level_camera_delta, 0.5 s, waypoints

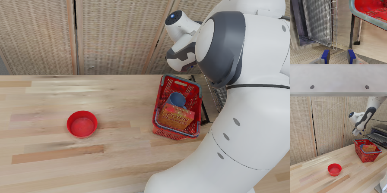R 395 606 647, 67 73 11, -72 68 -13, 39. Camera 806, 20 81 55, 97 -24 0

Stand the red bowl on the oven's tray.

R336492403490499559501
